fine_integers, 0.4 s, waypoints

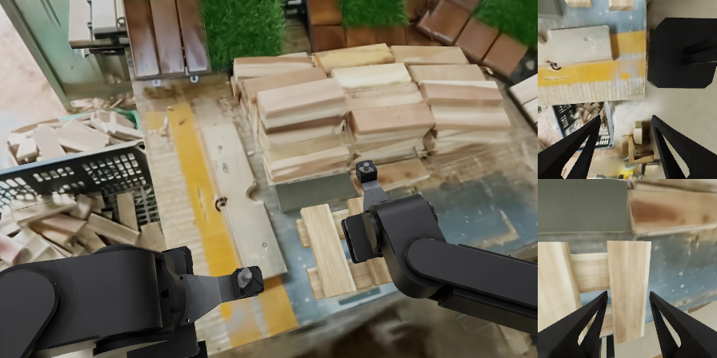R 514 -105 28, 15 -25 -96, -1 -97 25, 60. L 452 207 115, 0 -20 -98, -100 -2 0, 72. Camera 392 173 583, 41 -21 -89, -23 -97 12
51449,-10470,2781,28823,178,2130,6035,45166,20729,11547,21348,-20989,2135,7166

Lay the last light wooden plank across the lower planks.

51160,-9957,6616,28959,163,2024,6302,45143,20702,11558,21331,-21002,2126,7228
